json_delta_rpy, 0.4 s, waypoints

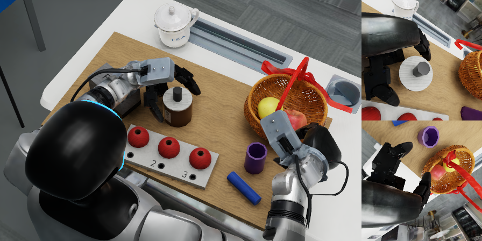R 357 -221 172, 14 49 -86, 99 -14 8, 60, tips 9 48 137, 4 118 129, -39 46 65. L 389 48 107, -27 -70 -66, -96 27 11, 99, tips -9 -26 121, -5 -145 124, -41 -44 58. Camera -313 -317 1216, 50 26 -83, 46 -89 0

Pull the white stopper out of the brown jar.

{"right": {"position": {"x": -80.6, "y": 58.6, "z": 17.7}, "rotation": {"roll": 1.7, "pitch": -8.1, "yaw": 1.5}, "grip": 0.69, "thumb": {"thumb_x": 0.1, "thumb_y": 0.3, "thumb_z": 0.0}, "index": {"index_x": 0.1, "index_y": -0.5, "index_z": 0.0}}, "left": {"position": {"x": -0.1, "y": -0.2, "z": 0.0}, "rotation": {"roll": 0.1, "pitch": 0.1, "yaw": 0.0}}}
